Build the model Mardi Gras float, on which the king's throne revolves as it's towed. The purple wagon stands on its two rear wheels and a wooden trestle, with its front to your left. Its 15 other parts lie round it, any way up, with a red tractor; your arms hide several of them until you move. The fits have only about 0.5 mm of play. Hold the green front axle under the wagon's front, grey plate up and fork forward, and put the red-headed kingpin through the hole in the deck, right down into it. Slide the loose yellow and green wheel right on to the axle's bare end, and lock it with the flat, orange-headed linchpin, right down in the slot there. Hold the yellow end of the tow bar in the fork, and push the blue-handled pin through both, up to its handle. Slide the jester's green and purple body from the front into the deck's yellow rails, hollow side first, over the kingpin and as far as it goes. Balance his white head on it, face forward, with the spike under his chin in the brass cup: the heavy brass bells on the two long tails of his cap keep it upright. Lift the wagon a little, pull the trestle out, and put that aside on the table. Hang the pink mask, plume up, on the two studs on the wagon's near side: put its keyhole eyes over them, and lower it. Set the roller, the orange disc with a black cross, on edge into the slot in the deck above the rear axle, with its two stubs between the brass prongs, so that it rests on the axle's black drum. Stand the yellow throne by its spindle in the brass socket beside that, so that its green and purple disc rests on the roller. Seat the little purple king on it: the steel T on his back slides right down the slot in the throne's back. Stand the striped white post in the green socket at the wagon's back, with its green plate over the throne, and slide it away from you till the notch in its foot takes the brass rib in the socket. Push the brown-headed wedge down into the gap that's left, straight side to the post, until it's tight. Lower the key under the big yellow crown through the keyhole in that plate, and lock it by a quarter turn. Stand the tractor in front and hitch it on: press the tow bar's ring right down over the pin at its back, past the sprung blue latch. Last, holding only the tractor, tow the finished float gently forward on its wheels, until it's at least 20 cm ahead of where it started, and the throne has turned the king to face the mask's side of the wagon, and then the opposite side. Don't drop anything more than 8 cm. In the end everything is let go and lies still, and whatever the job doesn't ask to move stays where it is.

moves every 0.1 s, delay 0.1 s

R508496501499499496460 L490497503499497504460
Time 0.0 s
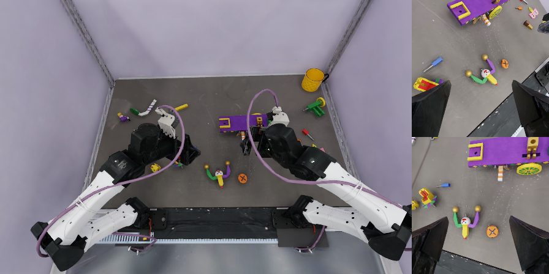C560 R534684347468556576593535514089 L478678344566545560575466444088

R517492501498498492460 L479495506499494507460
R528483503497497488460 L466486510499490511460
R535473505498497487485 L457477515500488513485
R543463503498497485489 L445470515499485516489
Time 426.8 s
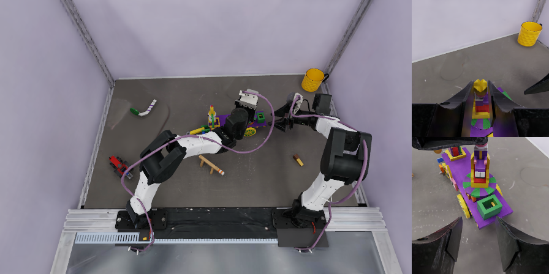C560 R560707388409520535536500593047 L538687400540499591591500460018

L499505500
L499506499
L499507499
L499507499
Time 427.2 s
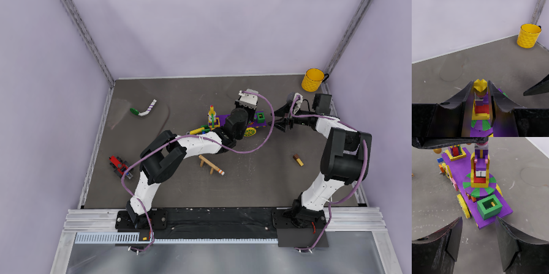C560 R560707388409520535536500593047 L538687400540498591591500460018

L499505499
L499502500
hold
hold
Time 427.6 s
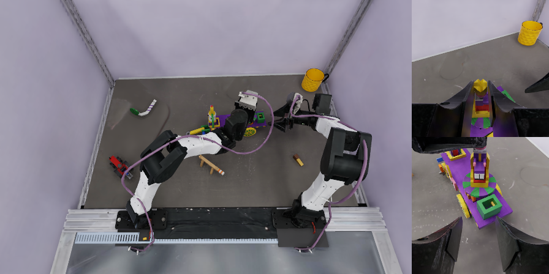C560 R560707388409520536536500593047 L538688400540499591591500460018

hold
L499500500
hold
L499501500
L499501500
L500501500
L500501500
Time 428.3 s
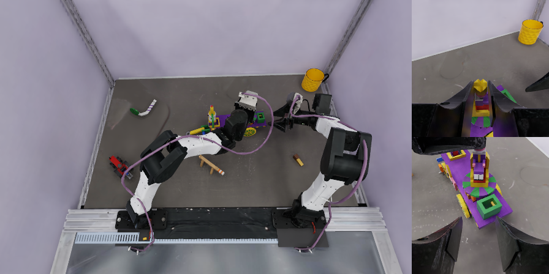C560 R560707388409520536536500593047 L538689400540499591591501460018

L500503500
L500504500
L500504500
L500504500
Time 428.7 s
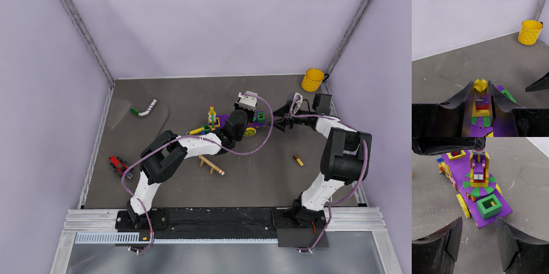C560 R560707388409520536536500593047 L538689400540499591591500460017

L500503500
L500503500
L500503500
L500503500
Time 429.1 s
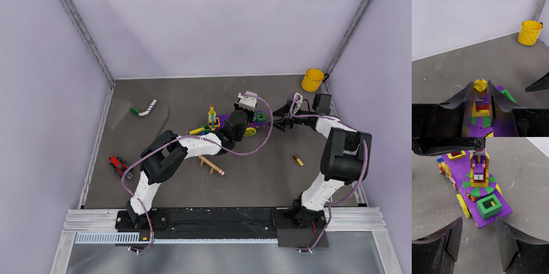C560 R560707388409520536536500593047 L538689400540498591591500460017

L500503500
L500502500
L500502500
hold
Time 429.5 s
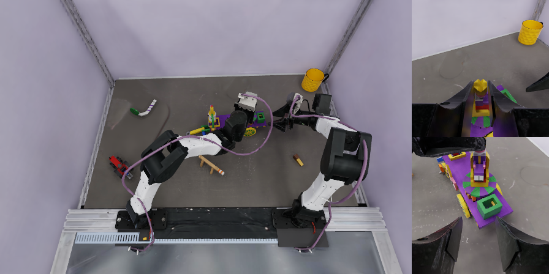C560 R560707388409520536536500593047 L538690400540498591591500460017

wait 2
L501501499
L502503498500500499490
L502506498
L501508499
L501509500
L501508500
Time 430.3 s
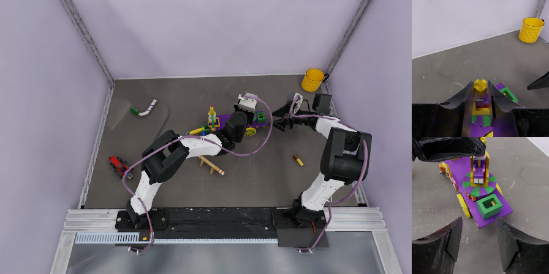C560 R560707388409520536536500593047 L538692400540499591591500460017

L501508499
L501508499500500500490
L501504499
hold
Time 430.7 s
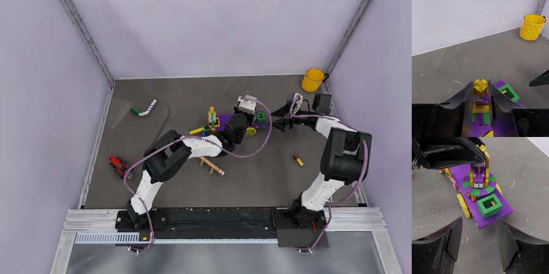C560 R560707388409520536536500593047 L538695400540499591591500460017

hold
hold
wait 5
R503499499497503499500 L500501499500500500516
R505498498493505498500 L500501499500500500516
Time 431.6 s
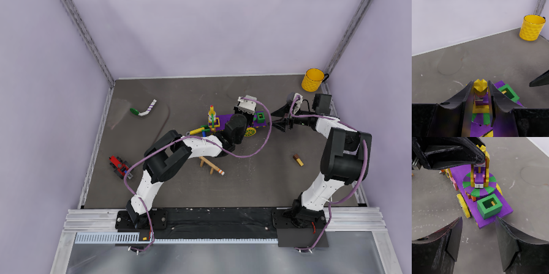C560 R560707388409520536536500593047 L538695400540499591592500460018

R508495497490508496500 L500501499500500500515
R509490496489510494500
R514483495488513492500 L501497500
R519478495487516490500 L501496500
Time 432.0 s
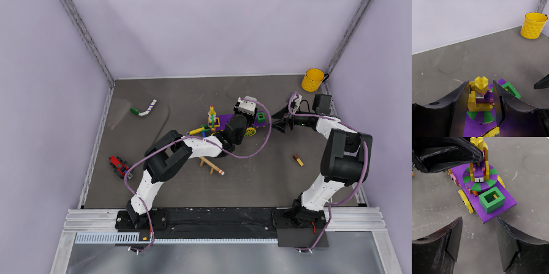C560 R561708386412526538542509590047 L538696400540500592592501460032

R527475493483523488500 L501496500
R534473491480528486500 L501496500
R542472485478535485500 L499497496
R548470480477541484500 L497497493
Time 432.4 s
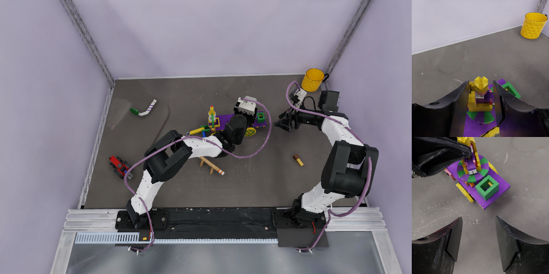C560 R566703384421540547556515581047 L538696400540500592592501460032

R552473474479545484500 L495497490
R553475470481547484500 L493498487
R554480465484549486500 L492499483
R555482463486550487500 L491500481
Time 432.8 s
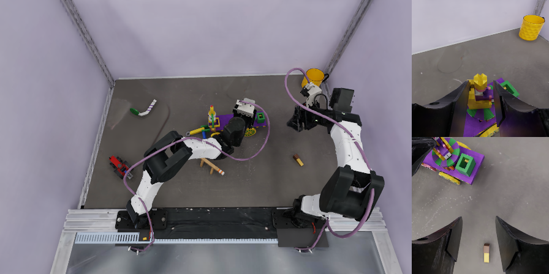C560 R579694376454562563587517547047 L537696398540497591592499460032

R555486460490551488500 L488497482498500503500
R553490457493551488500 L486495484497500504500
R547496458496546490500 L480485493498500503500
R541501459498541491500 L476472500499499501500
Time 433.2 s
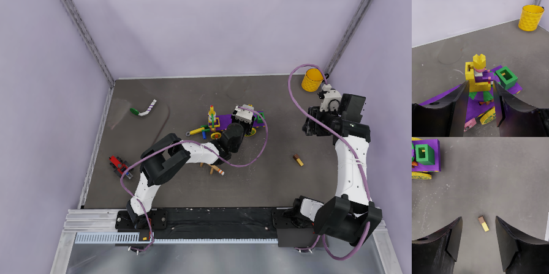C560 R592690365492571570600508503047 L534699392541501591591502459032

R533503468500532493500 L471465504499499501500
R526503475501526494500 L468465507
R520501483502519495500 L460469510496500503500
R516500487503514496500 L456473511495500504500
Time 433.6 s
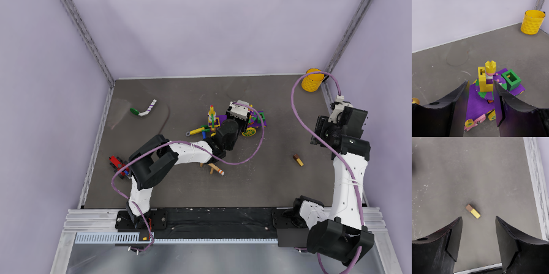C560 R598691355515572568597503475047 L528691392540501592592502460032

R513498493503509496500 L449475510492500504500
R509496497503506497500 L444475509491500504500
R507494501503504497500 L434477510488499504500
R507494503502503497500 L427478510486497504500
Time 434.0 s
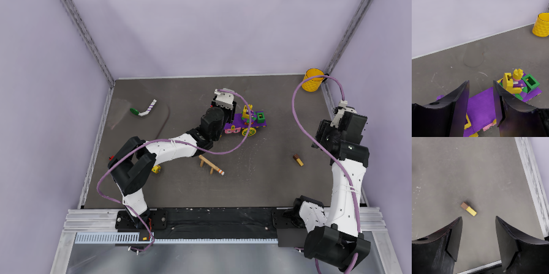C560 R600692352521572567595502468047 L513681396538506592593502462032

R507494503502503497500 L420484510483494504500
R506494503502502497500 L418489509480492503500
R505494503502502497500 L418494509478489501500
R504494503503501498500 L417494510478487499500
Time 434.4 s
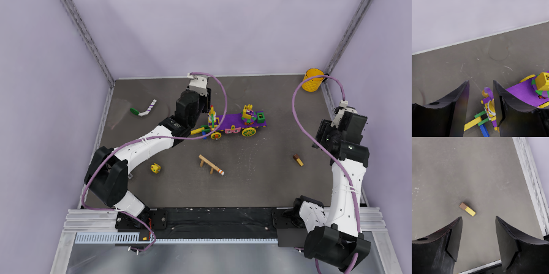C560 R601692351522572566594501467047 L488675401528519594596500471032

R503494504503501498500 L417500508477483497500
R503494504 L416506506475480496500
R501495503 L418515505474477494500
R501496502 L420522505473474493500
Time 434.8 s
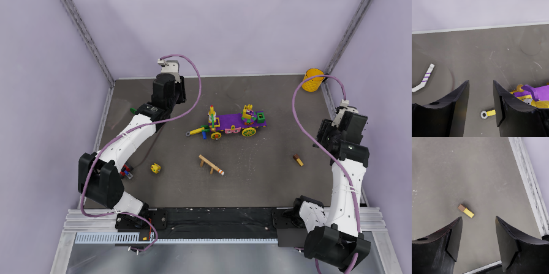C560 R602692352524571567594500466047 L462674407510536593599494492032

R500497501 L423536505471471491500
L425546503468468490500
L428550501468465488500
L430548499470462488500
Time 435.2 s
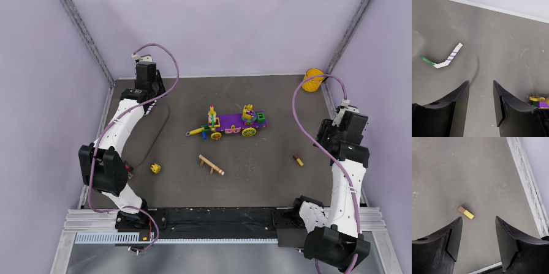C560 R602691352525570567594500466047 L439682412488558581597488522032

L433549497471460487500
L435549495472458488500
L440548494474459489500
L444547492476461490500
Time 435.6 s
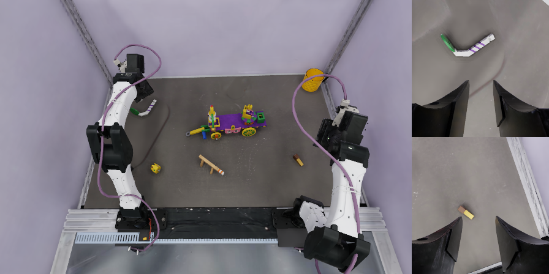C560 R602691352525570567594500466047 L420698417472578556580488558032

L453542490479466491500
L458537489481470493500
L466529488485475495500
L472524488487480496500
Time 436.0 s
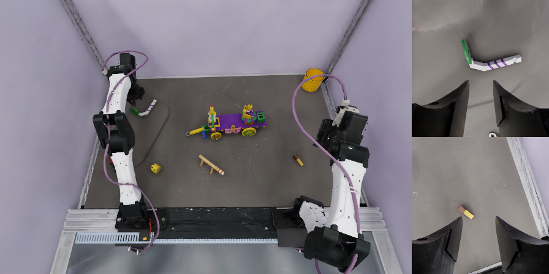C560 R602691352525570567594500466047 L407712421466589532558493581032

L477520486489484497500
L480516488491486498500
L481516490492489499500
L482516492493490499500
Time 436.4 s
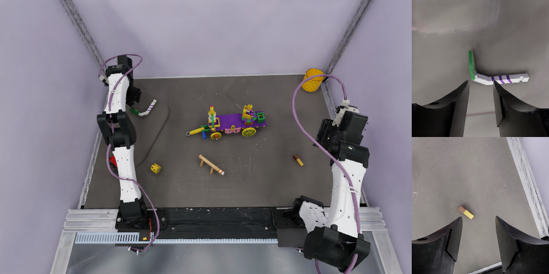C560 R602691352525570567594500466047 L402720422466592522546496589032

L483515490494493500500
L484514487494495500500
L487511484493496500500
L488510485493497500500
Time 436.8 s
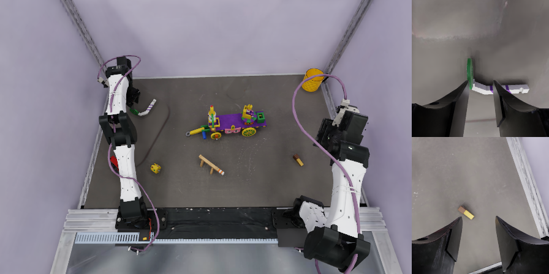C560 R602691352525569568594500466047 L400723424466592520543496590032

L489510484493497500500
L489510485493497500500
L490510485493497500500
L490510484493497500500
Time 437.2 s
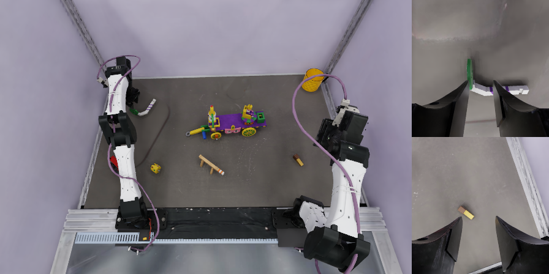C560 R602691352525569568594500466047 L400722424466592521542495591032

L491510484493497500500
L494510486493498500500
L502508490495499498500
L508505495497501498500
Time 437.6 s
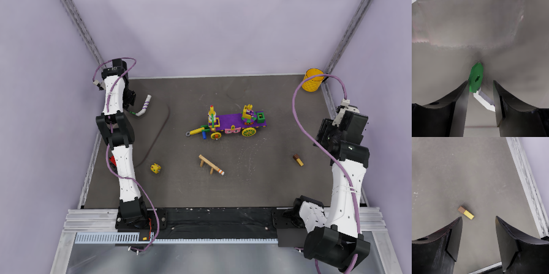C560 R602691352525569568594500466047 L395724420463592514539501592032

L509500501
L508496504
L506493506503501500500
L503493505
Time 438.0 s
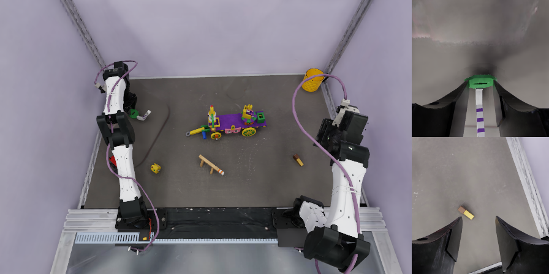C560 R602691352525569568594500466047 L396727419465593511539504592032

L500493504
L497493503
L497493503
L497493503
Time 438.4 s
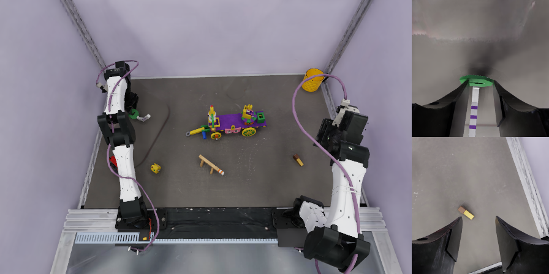C560 R602691352525569568594500466047 L397727419466593511540503592032

L497493503
L497493503
L497494503
L498494502
L498494502
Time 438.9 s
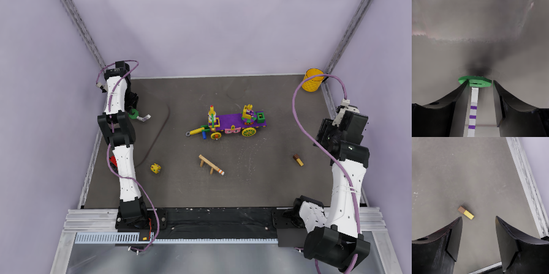C560 R602691352525569568594500466047 L397727419466593512540503592032

L498494501
L499494501
L499495500
L500495500
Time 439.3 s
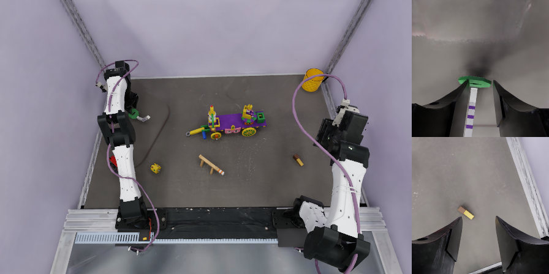C560 R602691352525569568594500466047 L397726420465593513540502592032

L499497499
hold
L500503499
L500504499
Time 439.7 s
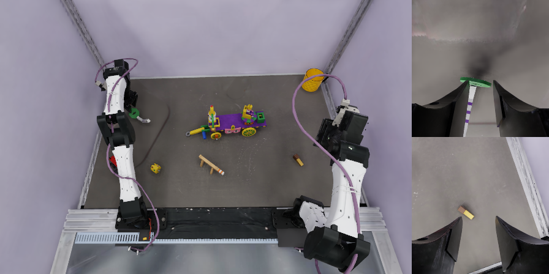C560 R602691352525569568594500466047 L397724420465593514540501592032

L500504499
L499503499
L500503499
L500503499
L500505498
L500506497
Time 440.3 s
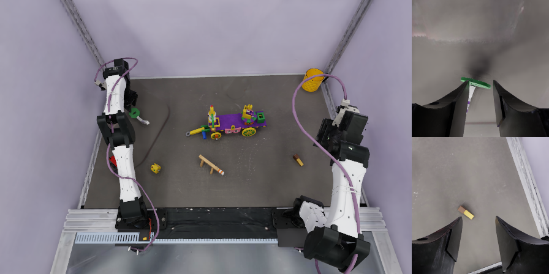C560 R602691352525570567594500466047 L397724420465592515540500592032

L500506497
L502503497498501500505
L503501497499502501505
L505497496499504502500
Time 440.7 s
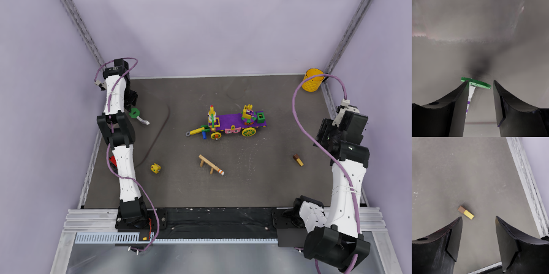C560 R602691352525570567594500466047 L397724420465592515540500592035

L506492495500505502500
L509480497504507504500
L512470499508510506500
L518464499512513508500
